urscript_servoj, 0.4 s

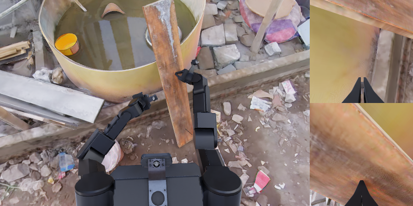R joints -43 5 -2 -53 -53 2 61, 661 -137 559, 59 65 -48, 8 -63 -77, 0. L joints 33 -18 -43 89 -1 -22 -45, 535 44 530, 73 -35 -58, -68 -41 -61, 3. Camera -8 3 1603, 42 0 -91, -3 -100 -1
servoj([-0.7474, 0.0825, -0.0304, -0.9288, -0.9334, 0.0397, 1.0608]) # right
rq_move(255) # right
servoj([0.5728, -0.3219, -0.7421, 1.5501, -0.0202, -0.3868, -0.7933]) # left
rq_move(246) # left

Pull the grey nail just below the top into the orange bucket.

servoj([-0.7583, 0.0770, -0.0283, -0.9069, -0.9306, 0.0357, 1.0541]) # right
servoj([0.3110, -0.4510, -0.6370, 1.4755, 0.0782, -0.3149, -0.8313]) # left
rq_move(255) # left
